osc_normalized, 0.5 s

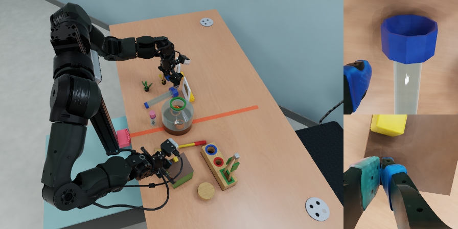R 202 -223 111, 51 25 -82, 44 -90 0, 0. L 331 170 85, 12 -17 -98, 23 -95 19, 62. Camera 122 -561 922, 15 55 -82, 96 -27 0

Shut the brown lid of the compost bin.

[-0.010, 0.024, -0.087, 0.000, 0.000, 0.000, 1.00, -0.001, -0.002, -0.004, 0.006, -0.002, -0.002, -0.33]
